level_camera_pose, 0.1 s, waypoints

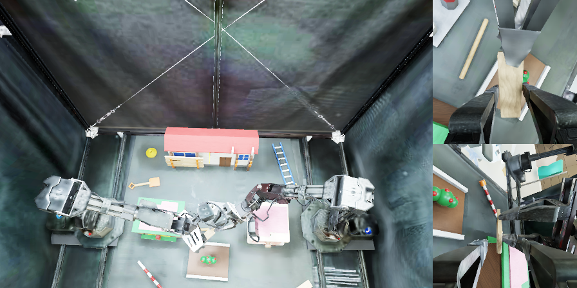R 12 1075 176, -77 32 -56, -42 -90 7, 37. L -30 1092 147, 51 86 -8, 46 -34 -82, 27. Camera 1238, 2 90 43, 100 -2 0
R503769294423532444458410507037 L493773287551586492546466418027

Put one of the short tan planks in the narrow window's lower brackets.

R501771292424533444457410506038 L492773287550586492545465418022
